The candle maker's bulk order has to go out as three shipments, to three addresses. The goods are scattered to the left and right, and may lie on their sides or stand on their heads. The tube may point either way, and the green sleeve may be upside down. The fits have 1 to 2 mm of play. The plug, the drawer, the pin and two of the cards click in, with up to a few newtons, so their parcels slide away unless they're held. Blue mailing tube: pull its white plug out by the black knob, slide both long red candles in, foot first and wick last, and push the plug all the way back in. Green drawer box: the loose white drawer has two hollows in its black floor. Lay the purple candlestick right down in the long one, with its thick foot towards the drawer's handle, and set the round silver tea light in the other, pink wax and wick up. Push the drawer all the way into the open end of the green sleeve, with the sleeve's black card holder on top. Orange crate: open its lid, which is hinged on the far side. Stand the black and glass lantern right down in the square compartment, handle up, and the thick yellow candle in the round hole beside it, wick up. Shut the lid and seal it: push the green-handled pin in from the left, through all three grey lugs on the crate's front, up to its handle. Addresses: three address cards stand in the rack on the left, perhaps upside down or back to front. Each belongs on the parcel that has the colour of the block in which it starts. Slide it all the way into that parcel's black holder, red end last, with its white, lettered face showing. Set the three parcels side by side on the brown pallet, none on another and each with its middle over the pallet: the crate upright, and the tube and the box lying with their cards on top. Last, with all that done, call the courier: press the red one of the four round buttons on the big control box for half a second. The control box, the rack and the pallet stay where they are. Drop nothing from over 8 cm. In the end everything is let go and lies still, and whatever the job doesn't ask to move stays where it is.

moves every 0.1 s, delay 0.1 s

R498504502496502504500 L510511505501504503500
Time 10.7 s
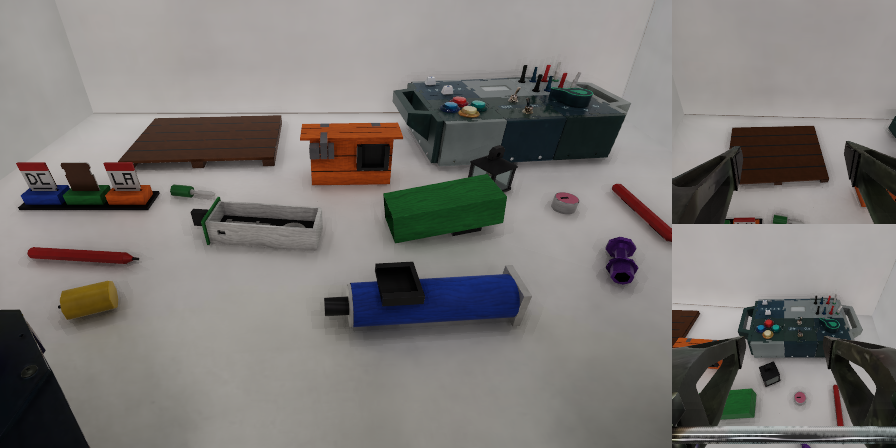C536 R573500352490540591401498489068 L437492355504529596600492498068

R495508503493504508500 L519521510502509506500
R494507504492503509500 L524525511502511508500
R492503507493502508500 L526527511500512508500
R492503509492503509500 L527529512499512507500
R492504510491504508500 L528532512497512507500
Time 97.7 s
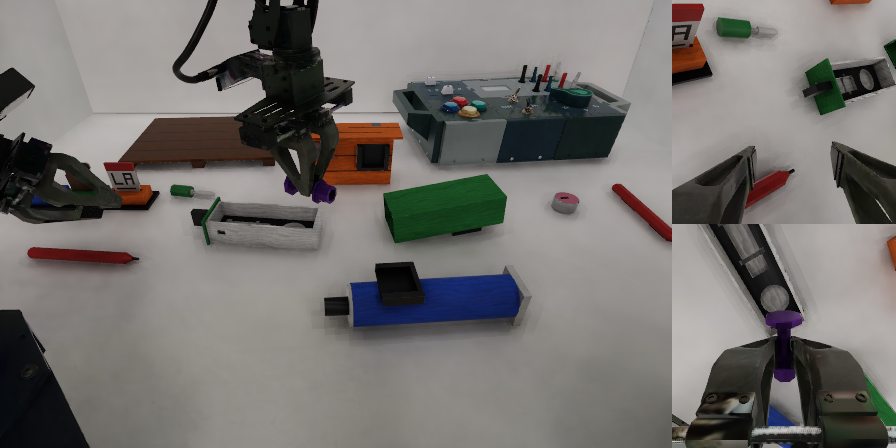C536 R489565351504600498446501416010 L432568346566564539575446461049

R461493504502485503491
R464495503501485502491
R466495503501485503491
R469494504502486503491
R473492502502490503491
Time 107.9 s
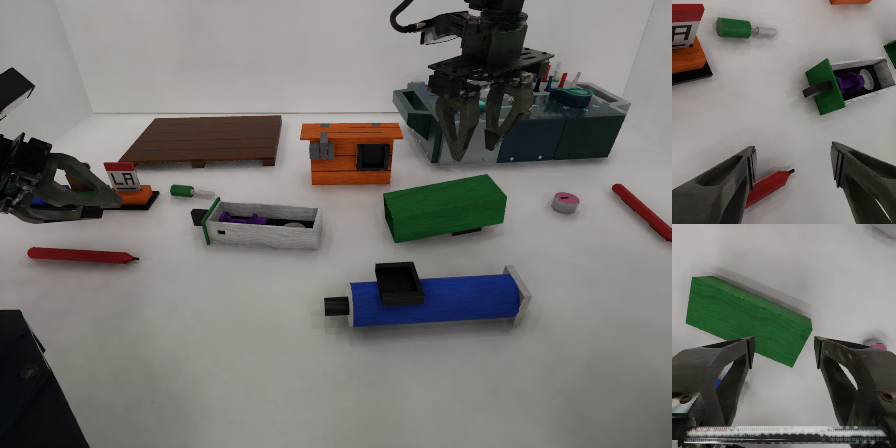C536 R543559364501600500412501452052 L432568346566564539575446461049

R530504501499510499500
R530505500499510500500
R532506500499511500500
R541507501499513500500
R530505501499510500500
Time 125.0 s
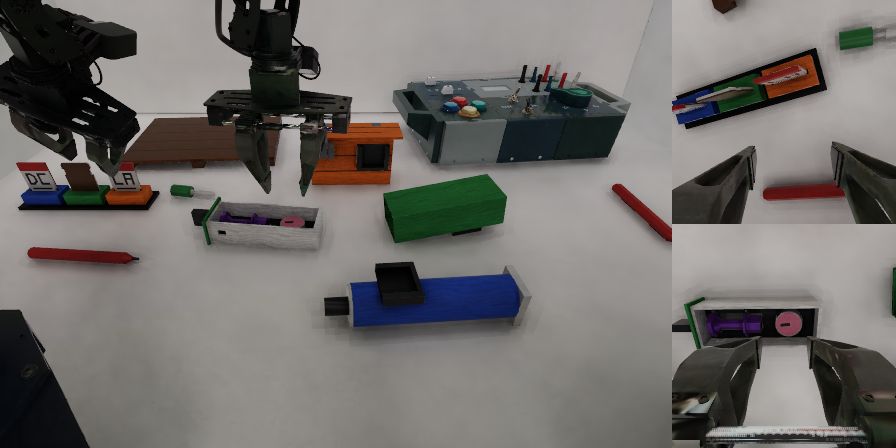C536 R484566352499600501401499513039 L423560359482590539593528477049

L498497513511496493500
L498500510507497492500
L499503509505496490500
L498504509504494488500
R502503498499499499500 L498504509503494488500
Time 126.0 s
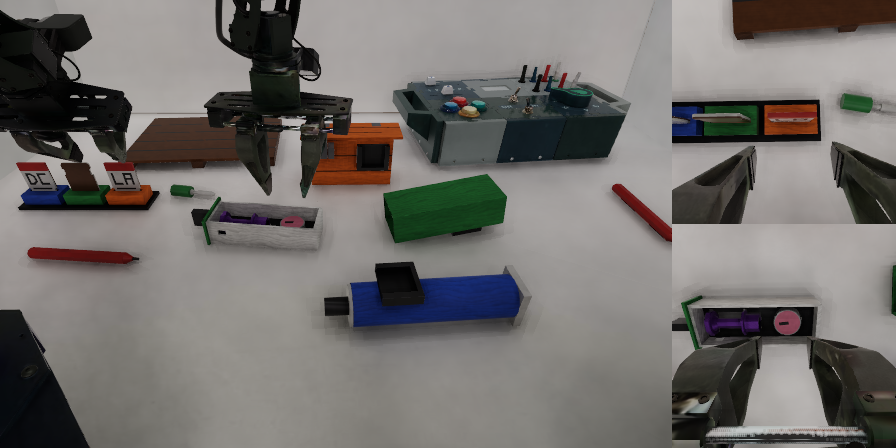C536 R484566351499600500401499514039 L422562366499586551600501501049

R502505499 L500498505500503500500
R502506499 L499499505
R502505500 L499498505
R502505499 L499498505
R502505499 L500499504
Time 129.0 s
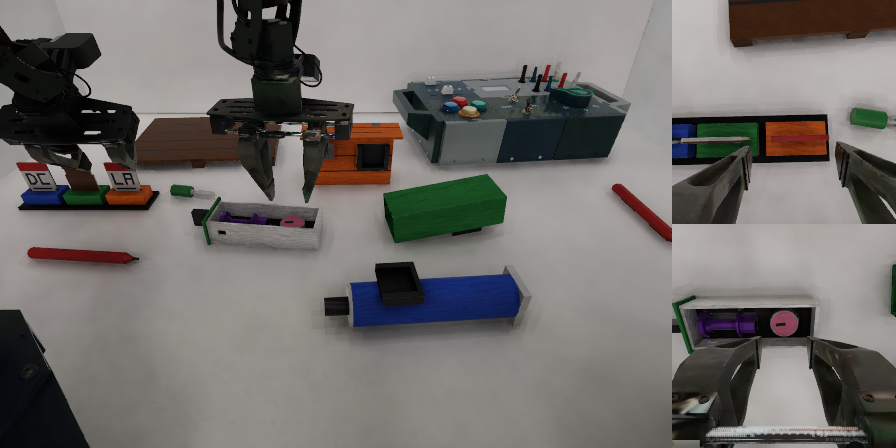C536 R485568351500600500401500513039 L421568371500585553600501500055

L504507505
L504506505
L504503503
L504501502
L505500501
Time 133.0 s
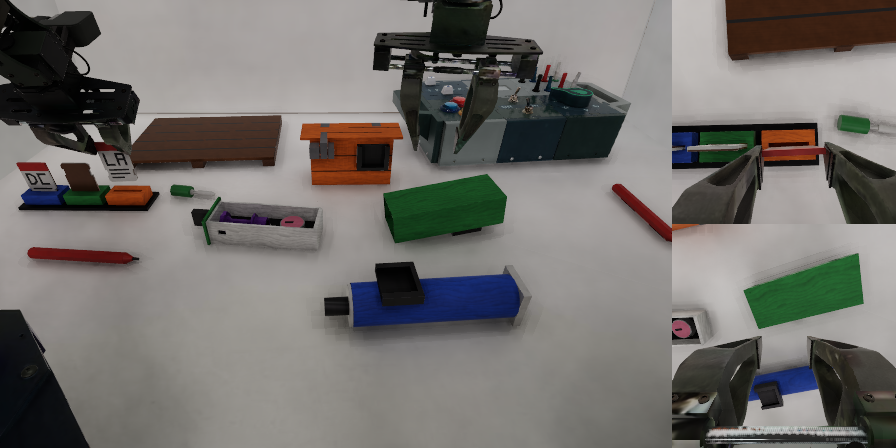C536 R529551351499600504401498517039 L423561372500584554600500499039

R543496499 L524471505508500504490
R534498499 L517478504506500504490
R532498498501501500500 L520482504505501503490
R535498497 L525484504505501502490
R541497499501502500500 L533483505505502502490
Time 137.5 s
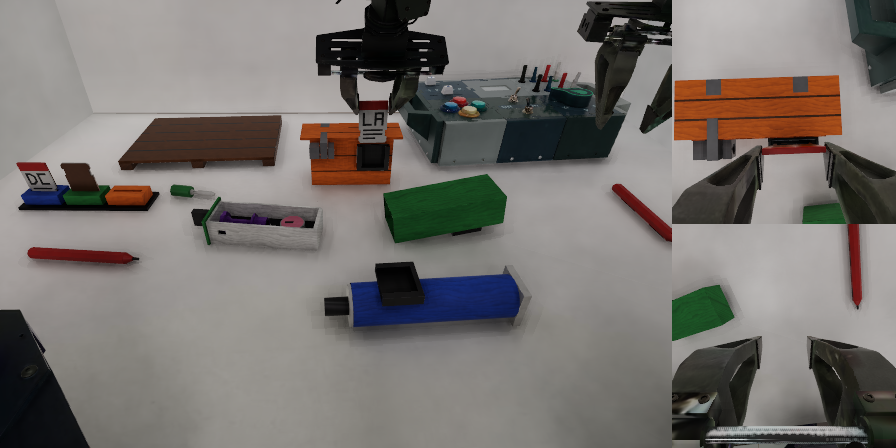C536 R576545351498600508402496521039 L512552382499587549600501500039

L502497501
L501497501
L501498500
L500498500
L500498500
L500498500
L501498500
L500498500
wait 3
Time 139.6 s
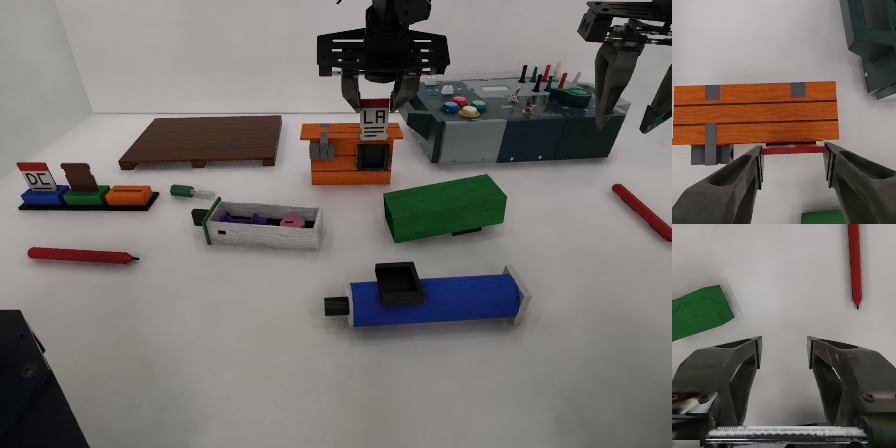C536 R576545351498600509402496521039 L512552383500585553600500500039

L499506499
L499506499
L499505499
L499506499
L499506499
L498506499
L498506499
L499503499
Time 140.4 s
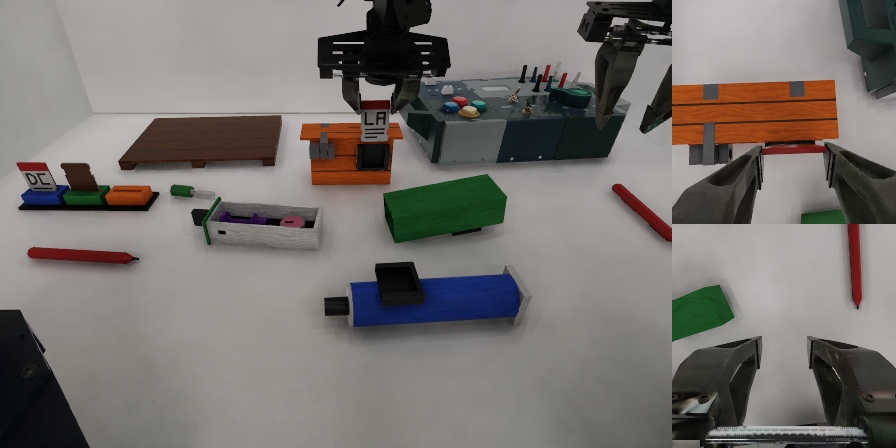C536 R576545351498600509402496521039 L512553382499585553600500500039

L500501499
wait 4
L500501500
L499502501
L500503500
L500503500
L500503500
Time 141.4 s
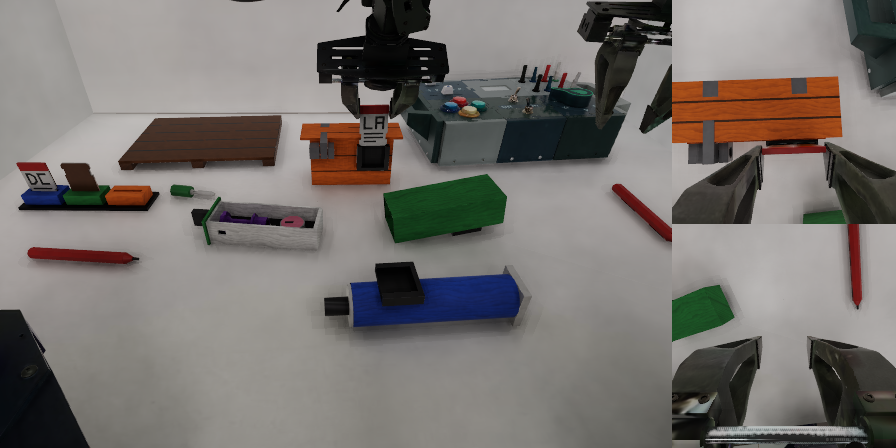C536 R576545351498600509402496521039 L512554382499585552600501500039

L500503501
L500504500
L500503500
L500504501
L500507500
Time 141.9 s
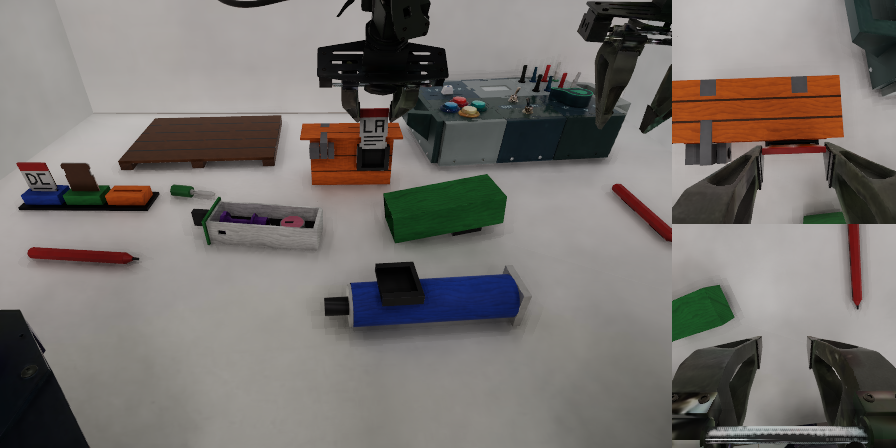C536 R576545351498600509402496521039 L512555382499585552600501500039

L500506500
L500506501
L500507501
L500506500
L500506500
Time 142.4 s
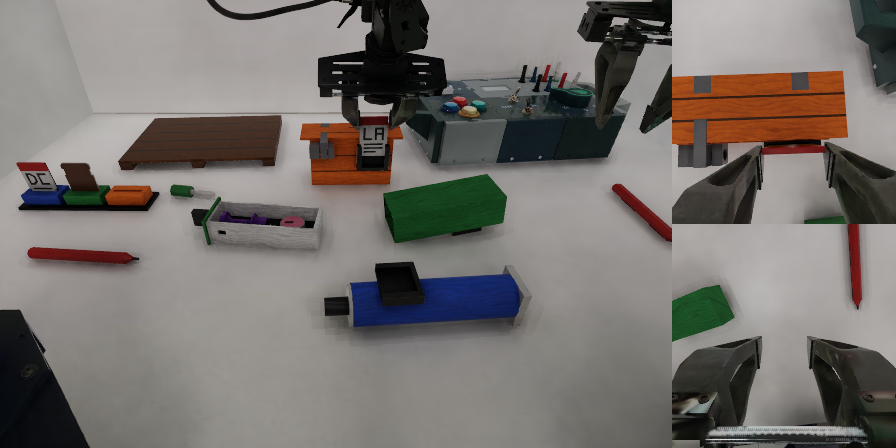C536 R576545351498600509402496521039 L512559382499585552600501500039

L500507500
L500506500
L500506500
L500507500
L500506500
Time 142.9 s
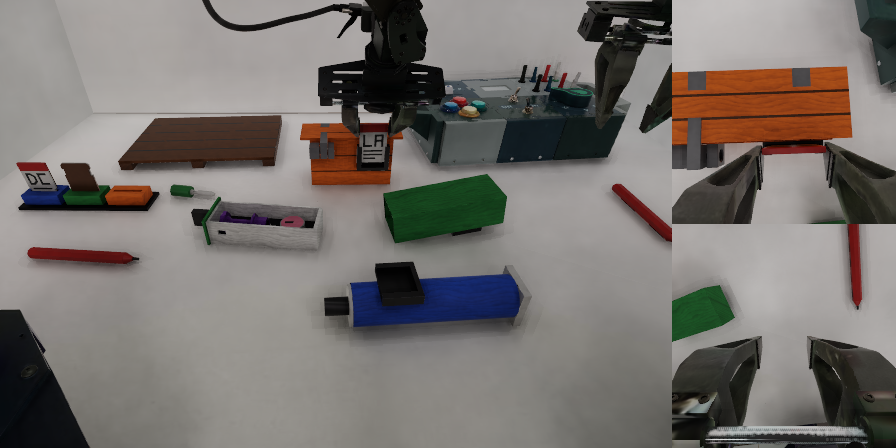C536 R576545351498600509402496521039 L512561382499585552600501500039

L500507500
L500507501
L500506500
L500503500
L500500500
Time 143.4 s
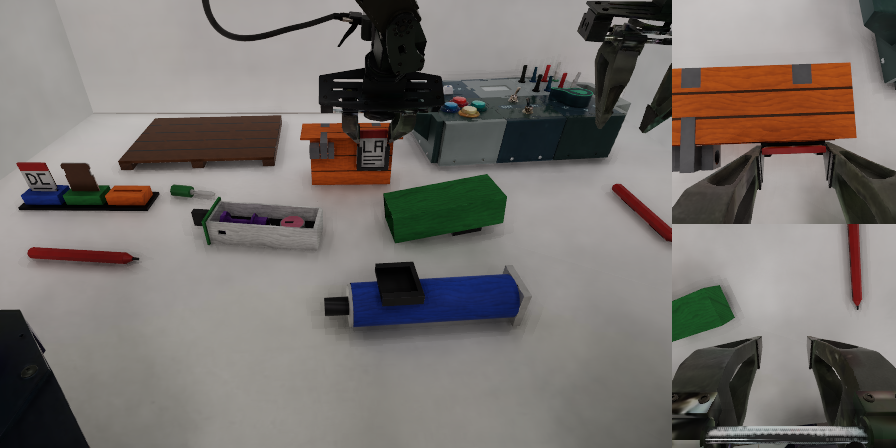C536 R576545351498600509402496521039 L512563382499585553600501500039

hold
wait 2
R496500503502492501500 L501499502500500500515
R493499506503485502500 L502498502501500499515
R487499510504481503500 L502497503501500499510
R483499513504480503500 L502497502
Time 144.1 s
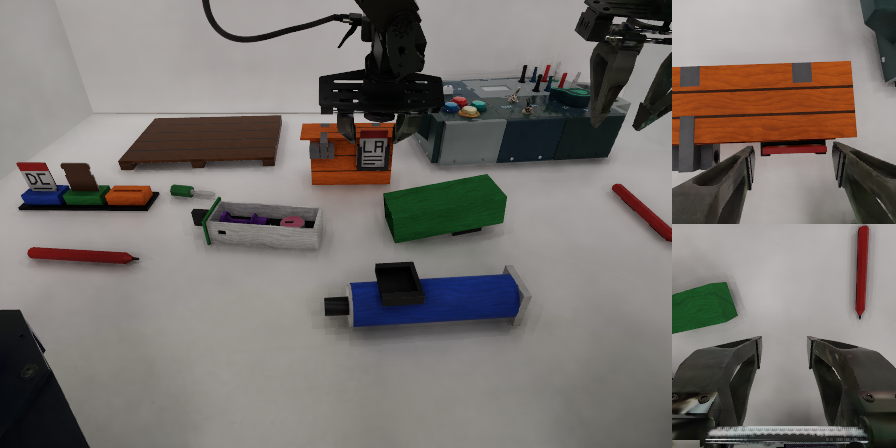C536 R574545352496599511400495508039 L512563382499585553600501500051

R480500517504479503500 L502488503
R475500518504478503500 L503480503
R474501519504479503529 L501469502
R472501519504479503529 L501459502501500499500
R472501519504479503517 L495459503501508499500
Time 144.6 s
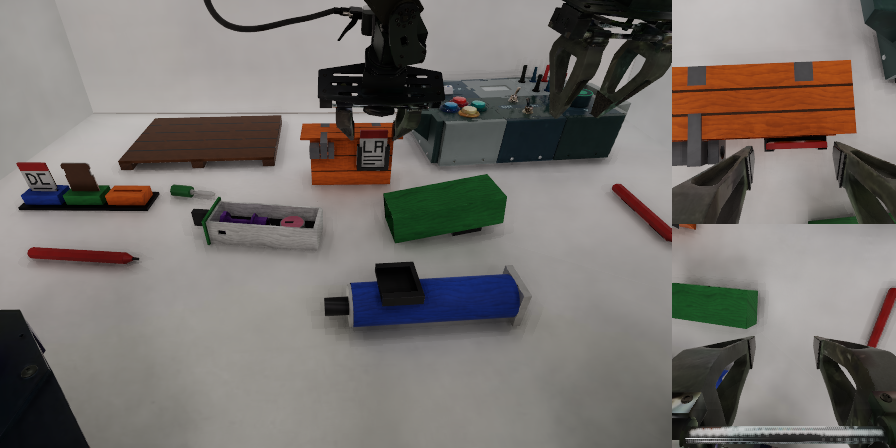C536 R565545361487598515404491472065 L512559381498586551600502500052

R471501521504479503500 L490464503502516498500
R471501521504479503500 L478473504501520498500
R470501521504479503500 L469479504501520497500
R470502520504479503500 L465483504501519497500
R470502520503479503500 L464485504501519497500
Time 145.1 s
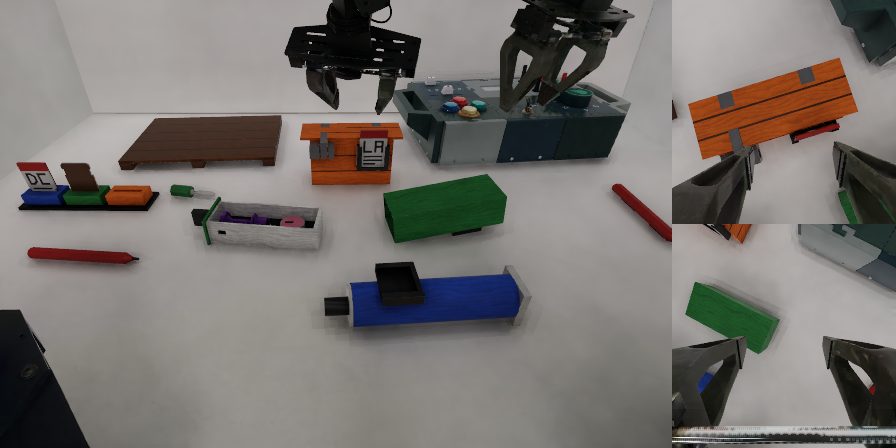C536 R555545369479597515418491444067 L505551381512586549596503471052

R469502520503479504500 L465489503501516497485
R469502520503479504500 L468491502500514496485
R469502519504478504500 L470491502500512496491
R469503519504478503500 L471492502500511496500
R469503519504479503500 L469493502500512497500
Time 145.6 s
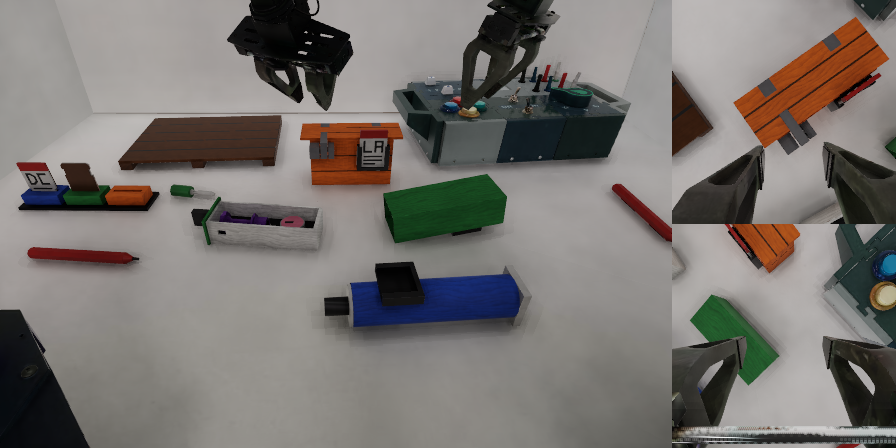C536 R543547379470595512441492420067 L490549381526587543582503443037

R470503519504479504500 L467495502500513497500
R471504518504479504500 L463497502500514497500
R471504517504479504500 L460498500499516497500
R479502509502486503500 L473497500499509497500
R480503507502487502500 L473498500499510497500
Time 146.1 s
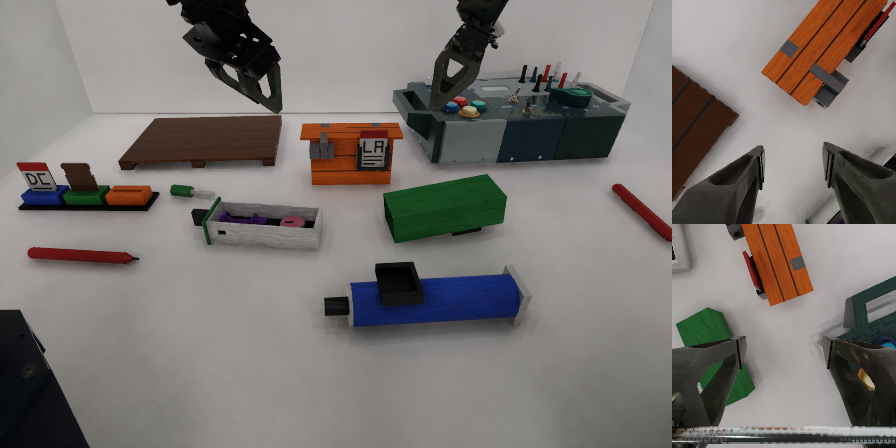C536 R533551387464593507470495405067 L474550381536587534565503424037

R479505510503484503500 L470501499500516498500
R482504507502487503500 L474501501500511498500
R483507505502486503500 L470504503499511498500
R484510506503483503500 L468506502499516499500
R485507502502486502500 L473505503499512499500
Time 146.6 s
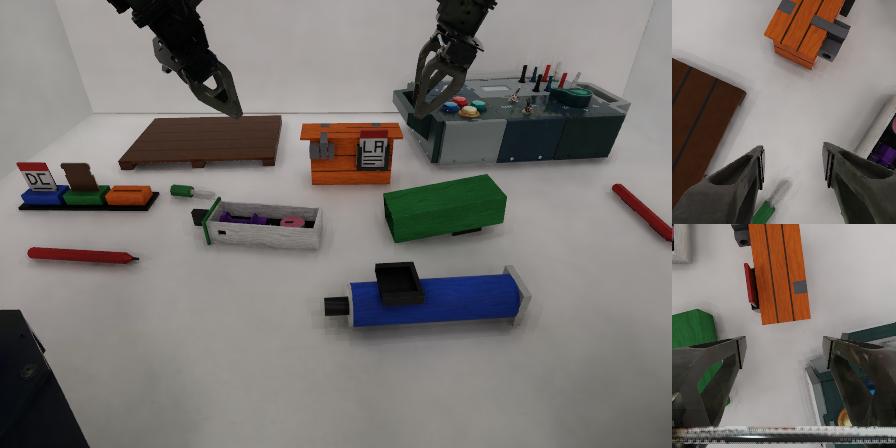C536 R527556391460592502494499400067 L461551379544587523542502409037

R489501500501494502500 L470506503500512499500
R492497499 L468509502500516499500
R493495498 L474507502499512499500
R494496498 L472509503499513499500
R494495498 L470513502500517499500
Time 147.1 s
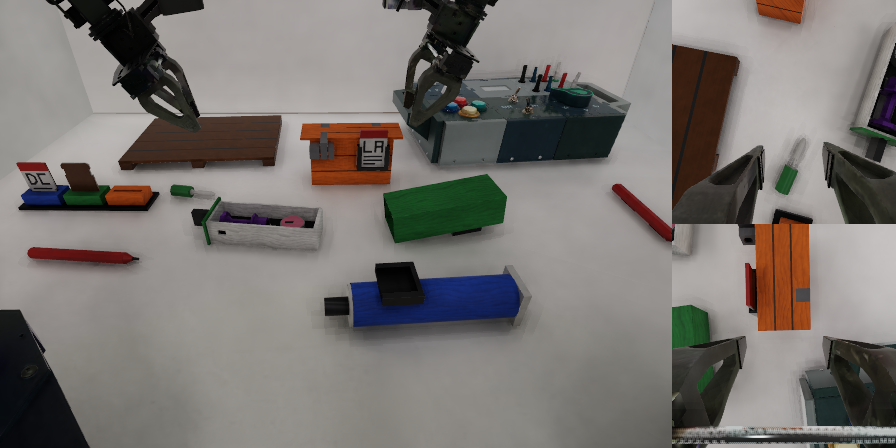C536 R526557392459591500499500400067 L450556379548587512522501402037

R494495498 L476511502500513499500
R495495498 L475514502500512499500
R497496499 L477517502500514499500
R499497500 L479516502500513499500
R500496501 L485515502499510499500
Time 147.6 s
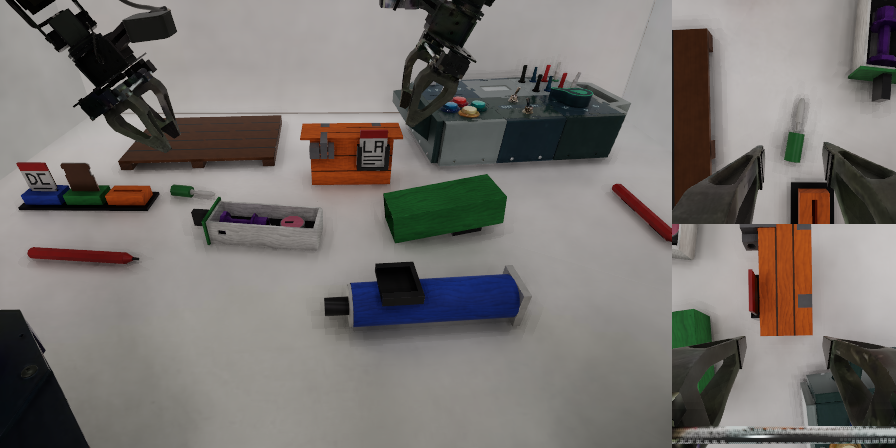C536 R524557391459591500499499400067 L440563378549587501500501400037

R500496501 L490516501499508499500
R500496501 L493514502500506499500
R500497500 L494511502500505499500
R500498501 L494508502501504499500
L495507502501503499500
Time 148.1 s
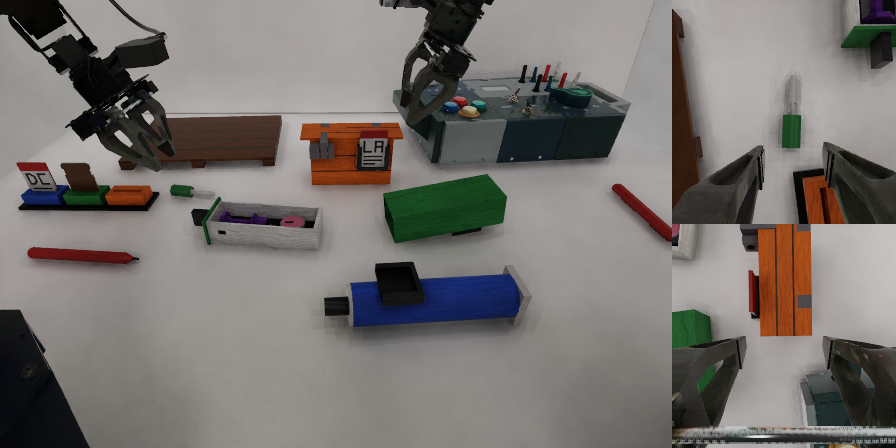C536 R524556391459591500499500400067 L437570378549587493487500401037

L494506502500502500500
L495507502500503500500
L495506503501503499500
L496504502
L497501503
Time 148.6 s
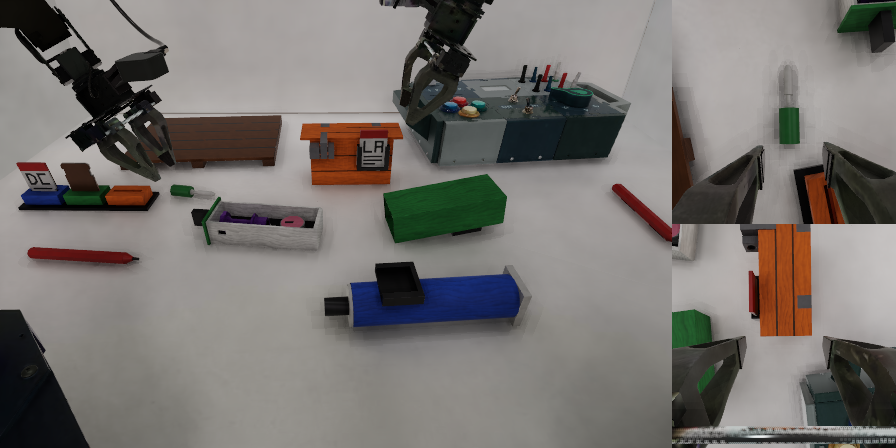C536 R524556391458591500499500400067 L436573378548587491482500402037

L497499503
L497498502
L497498502
L498498502
L498498502
L499499502
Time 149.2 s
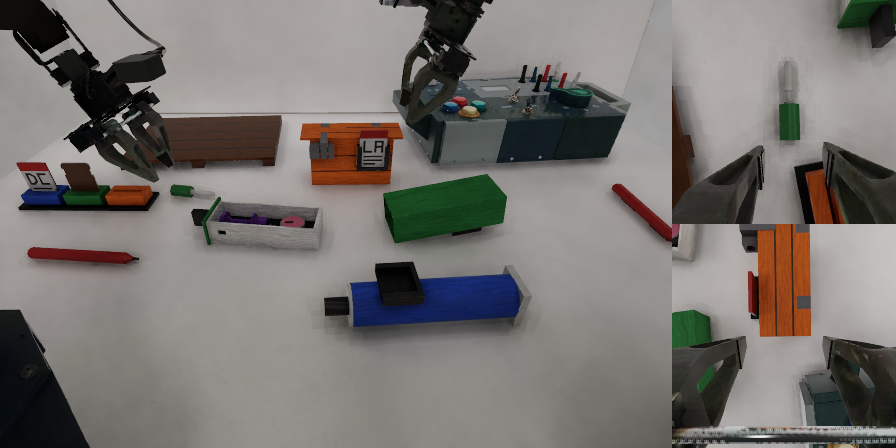C536 R524556392458591500499500400067 L435573378549587491482500402037

hold
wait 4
R499503499499499500500 L502502499
R498505500 L503506498499501500500
R496507499 L504506499
R496510499 L505507497
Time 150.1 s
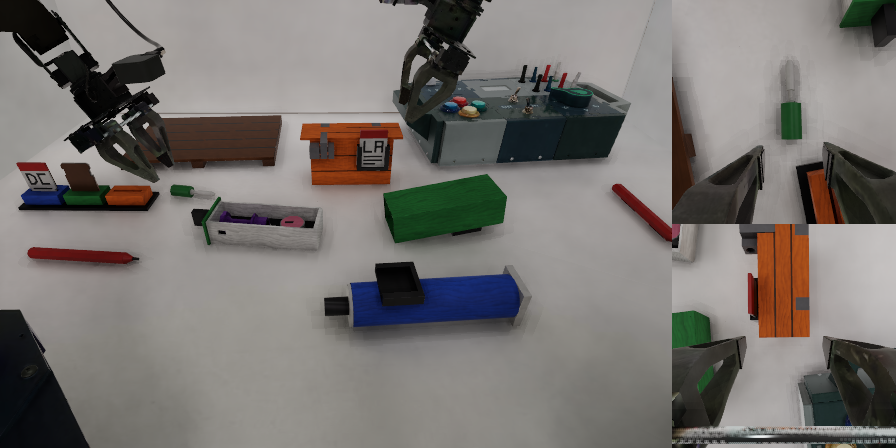C536 R524556392458591500500500400067 L435574378549587491482500402037

R496513498 L506507497
R497515498 L507507496
R497517497 L508509494
R498516497 L507507494
R497516497 L508507495
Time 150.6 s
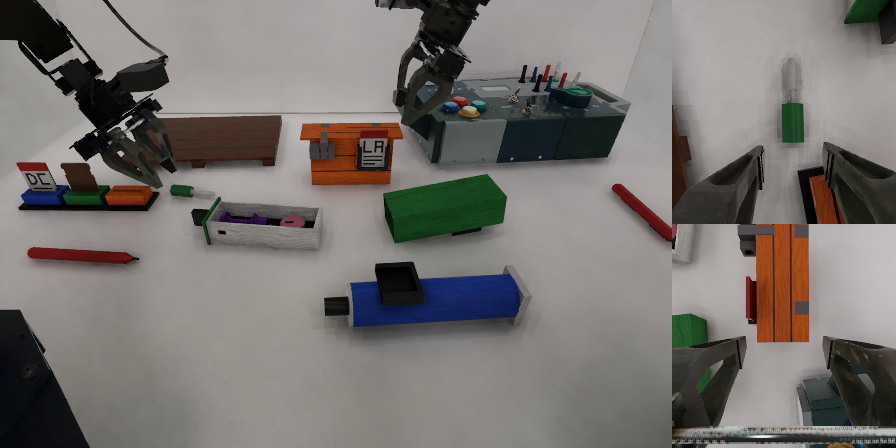C536 R522557392458591501500501400067 L436577378549587492483501401037

R496517496 L507508495
R497519497 L509509495
R497517498 L508508495
R497517497 L508508496
R496517497 L508508497
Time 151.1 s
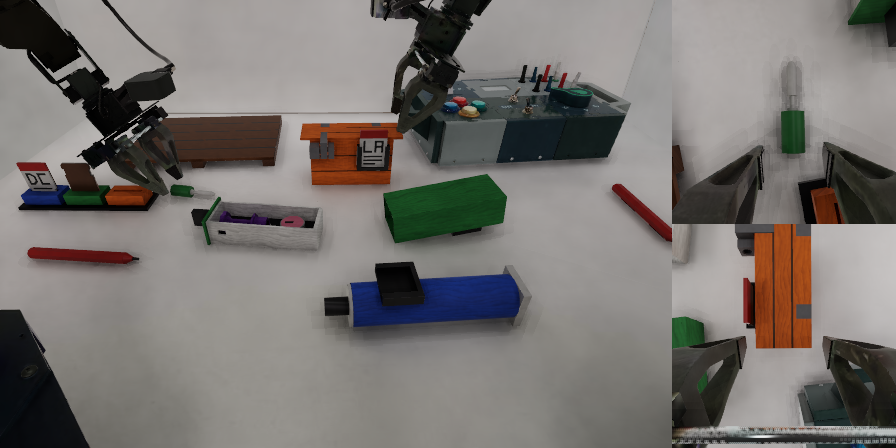C536 R521560392458591501500501400067 L437579378549587492483501401037

R496518498 L508508498
R497517498 L507506499
R499514498 L506504499
R500511498 L504502500
R501510498 L503501500
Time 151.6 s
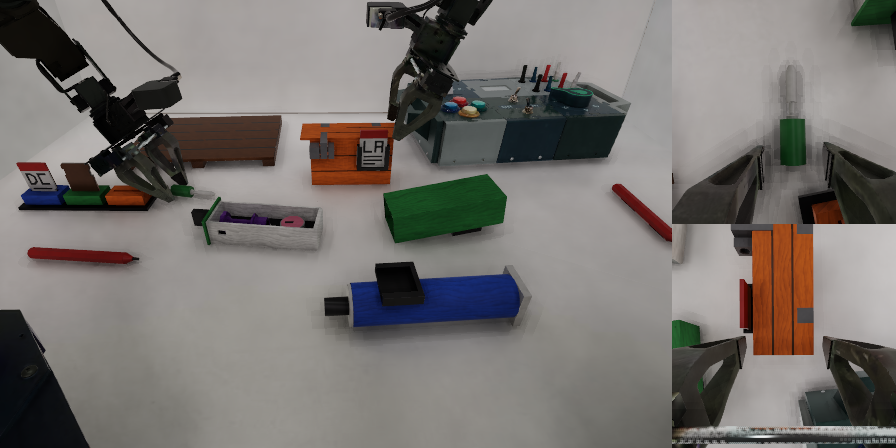C536 R520562392458591501500501400067 L439582378549586491483500401037

R500510497 L504500500
R501510498 L504500500
R500508498 L504500500
R500505499 L502500500
R501503500
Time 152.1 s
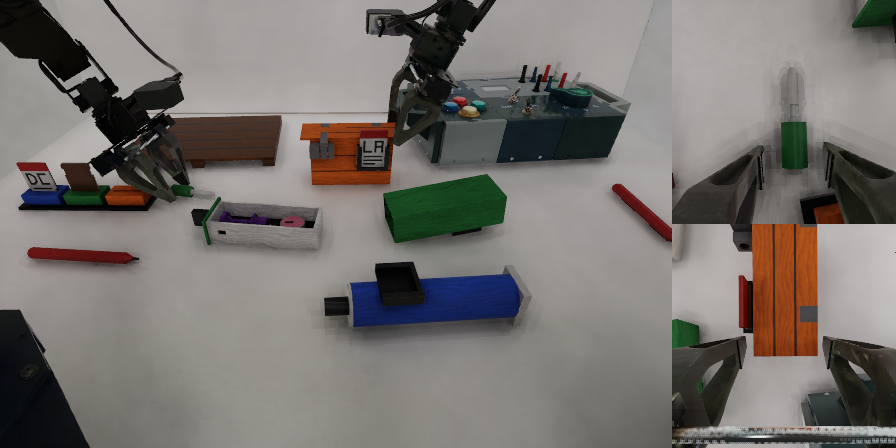C536 R520565391458591499500499400067 L439582378549587491482500402037

hold
hold
hold
R500501498500499500477 L500499501501500501470
R501500497499500500477 L499499503501500501470
R501500497499500500487 L500484501500500500483
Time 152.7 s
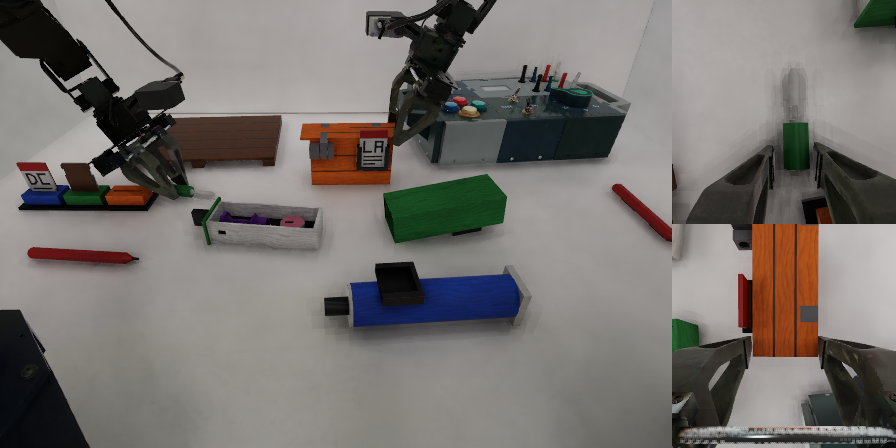C536 R520565391458591499501500400056 L439582378549587491482500402020

R501500497499500500490 L501470499500500500492
R501501497499500500490 L513463501497498500492
R501500498500500500490 L525466503493495501492
R501500497 L534470504491494501490
R501501497 L538476507493495501490
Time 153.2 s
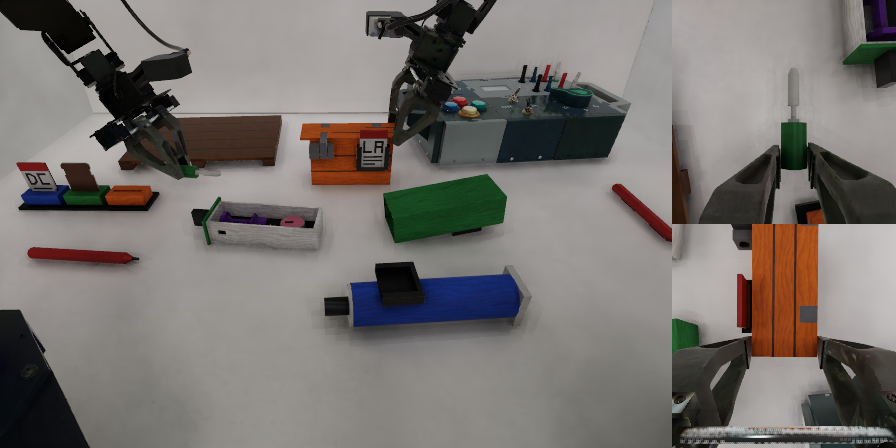C536 R520565391458591499501500400056 L445573378549586487487492401016

R501500497 L539482508494495501490
R501501496 L539486508494495501490
R500501498 L530489508496496500490
R500501498 L525494506497497499490
L521498505496497500490
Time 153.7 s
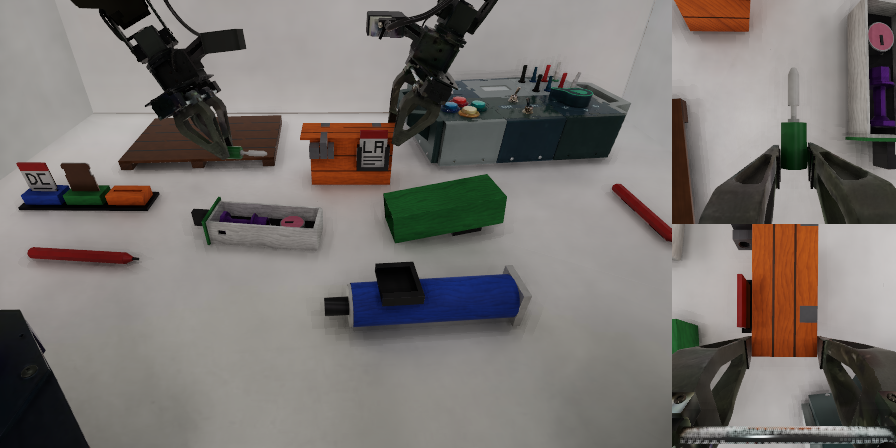C536 R520565391458591500500500400056 L461567380549585481494481402016

R500499500 L520500504496497500490
L519500503497497500490
L515500503498498499490
R499499500 L512500502498498499490
L510500503
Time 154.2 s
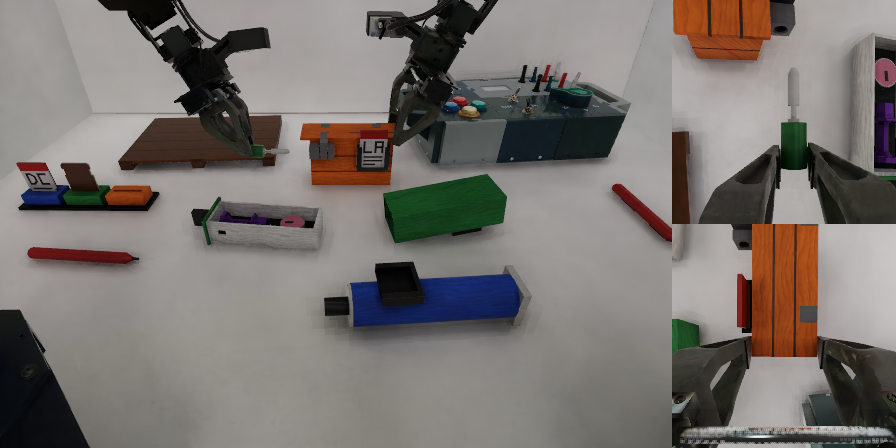C536 R520565391458591499501499400056 L468567381550584478498476403016

R500500501 L510499503499498500490
L510500502498498500490
L510500503
L506500503
R499500502 L504498503
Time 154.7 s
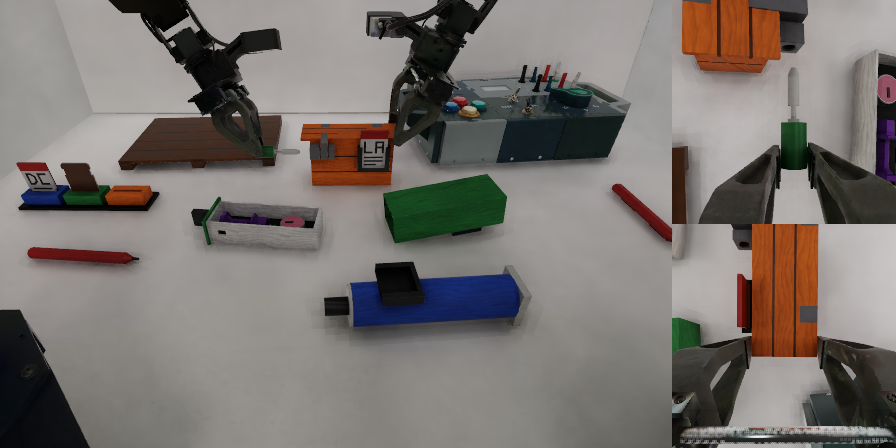C536 R520565391458591499501499400056 L472568381550584477500474403016

R499500502 L501498503
R498500502 L501499503
R499499503 L501499502
R499500502 L501499502
R499500502 L500499502
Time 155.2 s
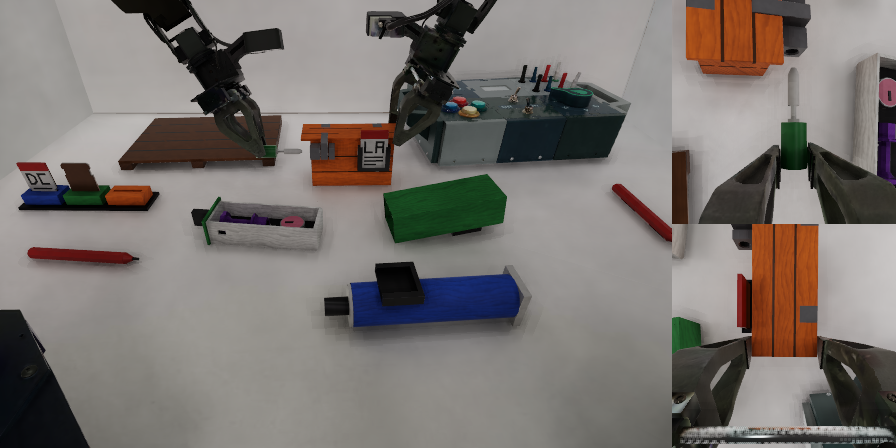C536 R520565391459591498502499400056 L472568381550584477500474403016

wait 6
L503501500
L506502500
L507502499
L505502500
L503501500
hold
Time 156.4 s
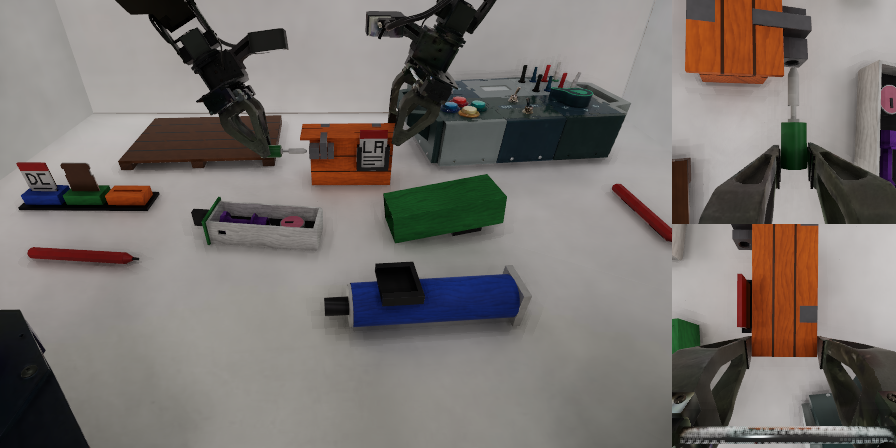C536 R520565391458591499501499400056 L474568382550583477500474403016

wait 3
L502500500
L502500500
L504500500
L504500500
L503500500
L502500500
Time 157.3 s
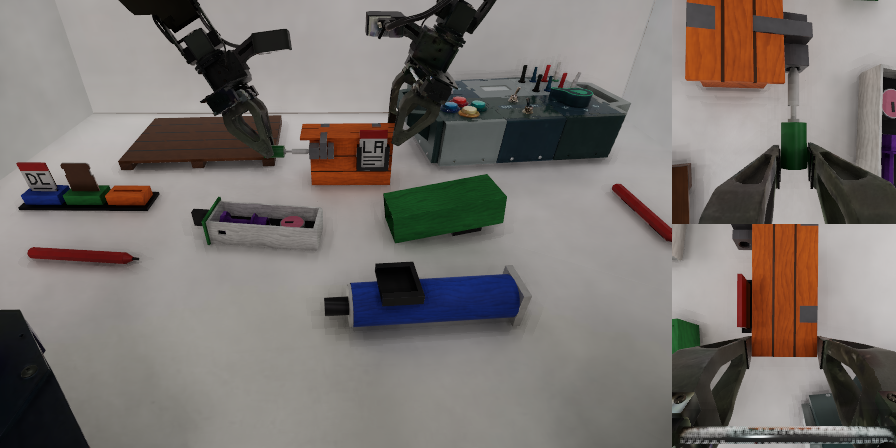C536 R520565391458591499501499400056 L475568382550584478500474403016

L505499501
L507500500
L506500500
L506500500
L508499500
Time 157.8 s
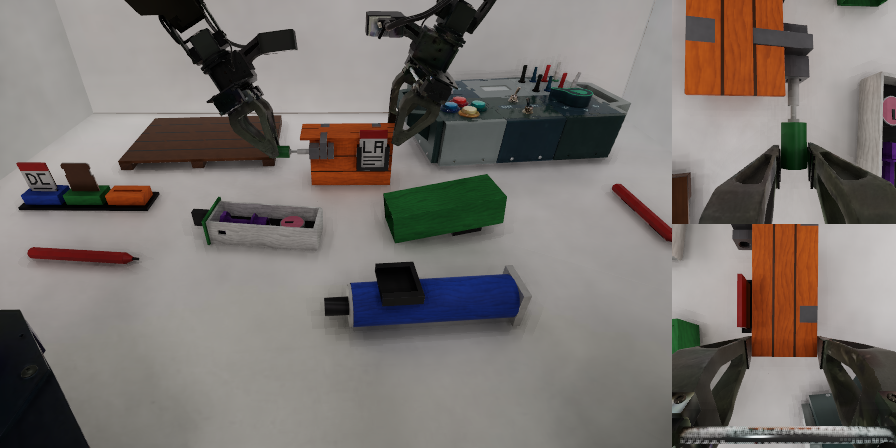C536 R520565391458591499501499400056 L477568382550584477500474404016

L510500500
L511499500
L512500500
L511499500
L510500501
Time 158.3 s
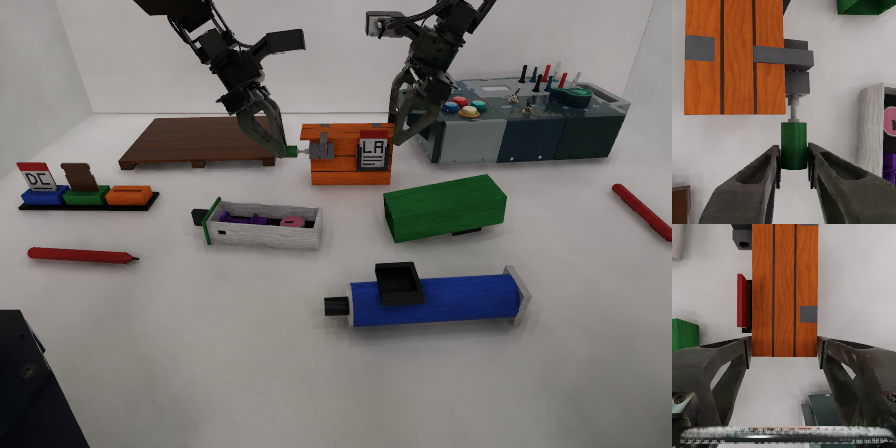C536 R520565391458591499501499400056 L480568382550584477500474404016

L510499501
L510499500
L509500500
L510500500
L510500500
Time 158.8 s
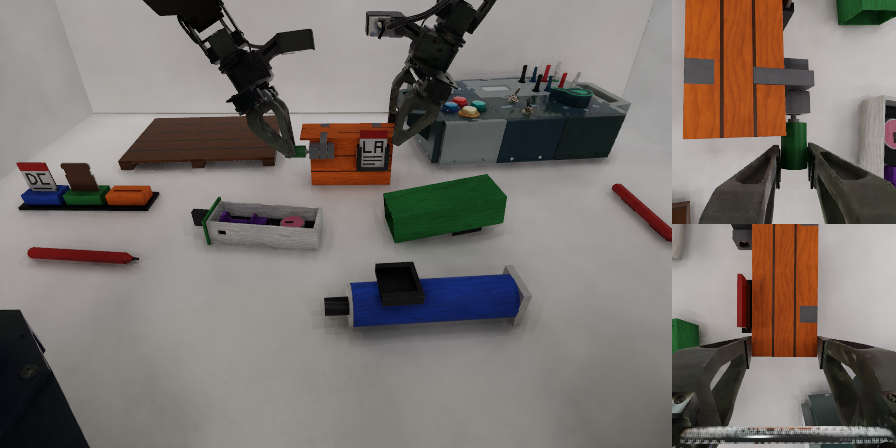C536 R520565391458591499501499400056 L483568382550584477500474404016

L511499501
L511500500
L513500499
L514500499
L516500499
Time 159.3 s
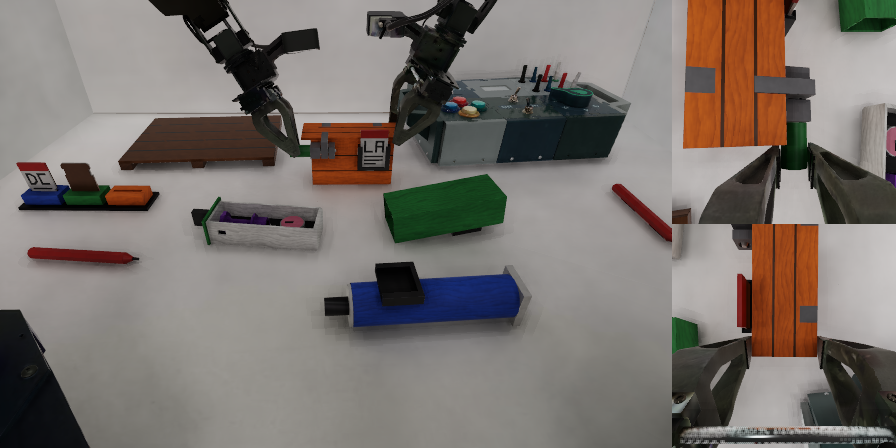C536 R520565392458591499501499400056 L485568382550584478501473404016

R498500499 L500500500500500500490
R498499499 L500500500
R497501498
R498500499
R498501498500499500514 L501499499500500500515
R499501497500499500513 L501498501500500500515
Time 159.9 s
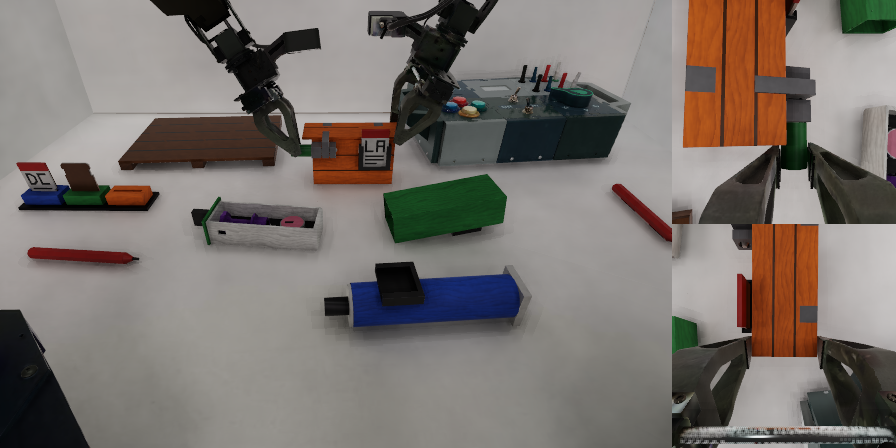C536 R520565392458591499500499400058 L485568382550584478502473404018

R501492499501500500509 L502498501501500500511
R510484504
R518476505 L493500500
R522469506 L486501500
R524469508502502500500 L472501500
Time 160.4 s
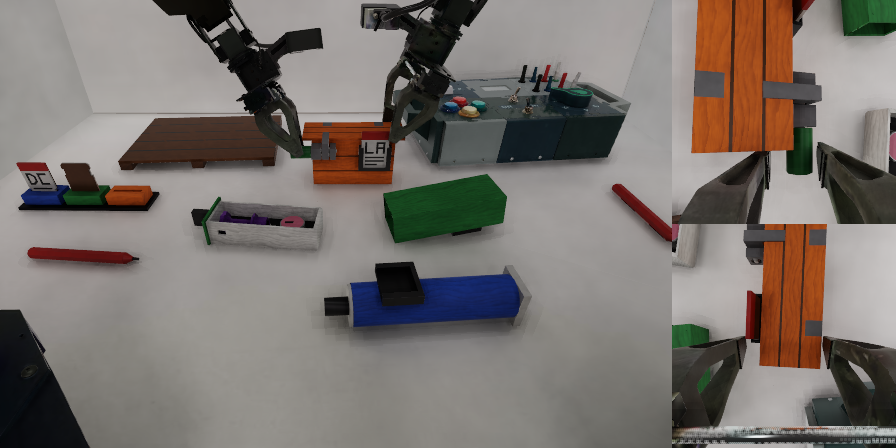C536 R519560389458591497504498400067 L485568382550584478501474403029

R526473507501503499500 L459500501499500500500
R532475499500509498500 L471486503501500502500
R537474492498516498500 L491469504504500503500
R536478490498516498500 L505465503506501503500
R538485486498516498500 L516469504507502504500
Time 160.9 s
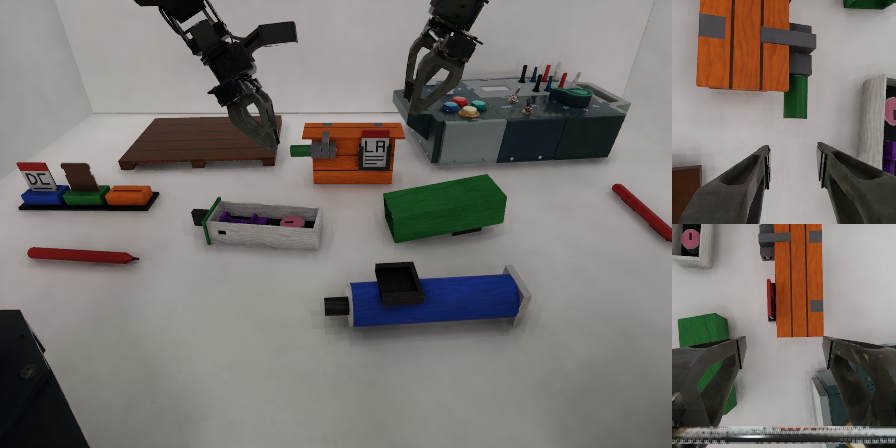C536 R527550386459591499492495400067 L478563384548585480502477403029

R541490481498515497500 L522475505507502504500
R544491478498516497500 L525476508508502504500
R537494485498512498500 L519478509508502503500
R537497484498512498500 L520483511508502504500
R539498480497514498500 L522486513509501504500
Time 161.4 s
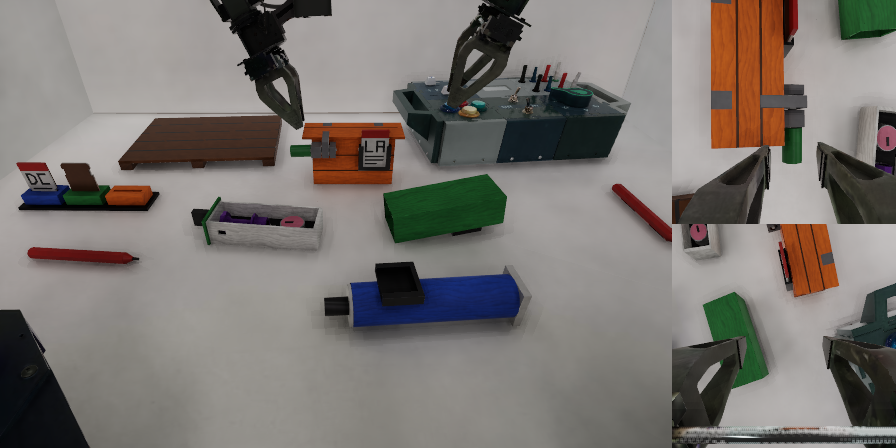C536 R538546378461592502475492404067 L487557386542589485501483401029

R543497476497516498500 L528487514510502505500
R537498483498512497500 L522490510508502503500
R537499482498512497500 L519500508508502503538
R538501478497513497500 L516512509507501504538
R543501474496515498500 L518517510508501505524
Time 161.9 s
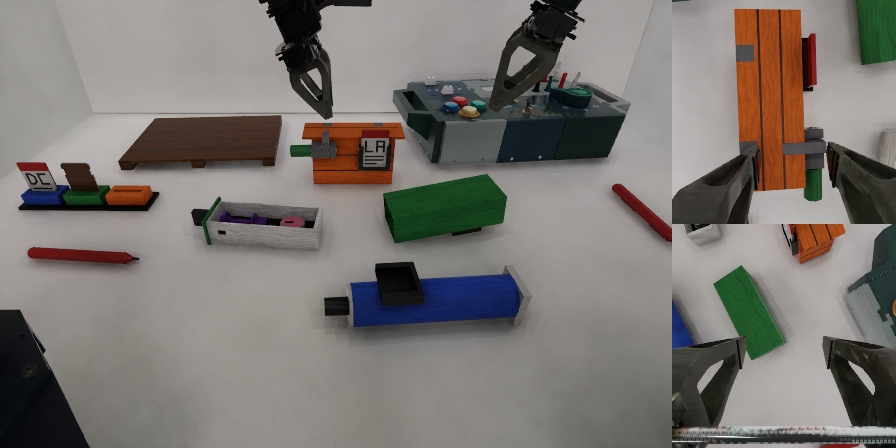C536 R549545369463593505461489409067 L497556389537593494499494400052

R537501481497513498500 L515514507506501504506
R536502480497513498500 L507507505504500502500
R536503478496513497500 L500502504
R537504477496514497500 L497499504
R534504480497512498500 L496499503
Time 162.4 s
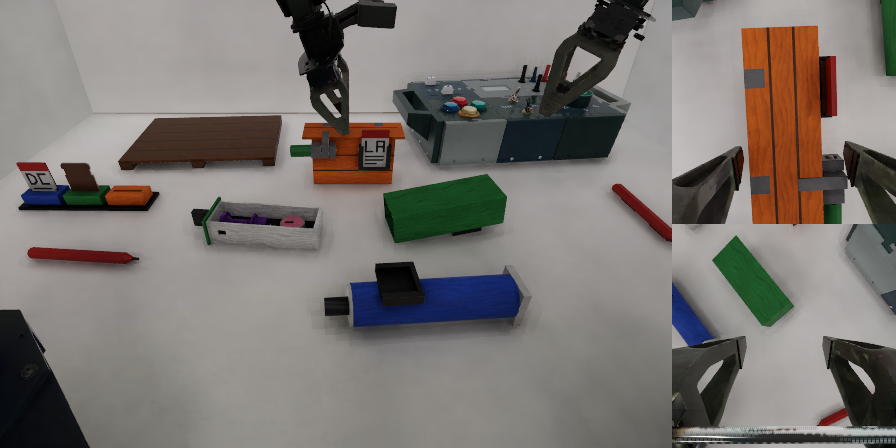C536 R561543360466594507445487417067 L502560391534594499497500400067

R525505486497508498500 L496499503
R521505488497508498500 L497499503
R521506487496510498500 L496499503
R521507487497510498500 L497499502
R519506489497509499500 L497499502
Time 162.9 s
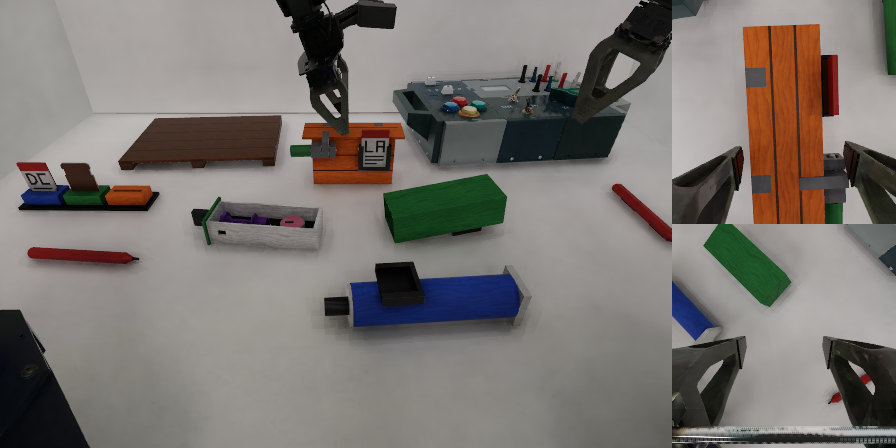C536 R568543355468594509435485425067 L502560391534594499498500400067

R518506491497507499500 L498499501
R516506491497507499500 L499499501
R516507491497507498500
R516506491497507498500
R515506491497506498500
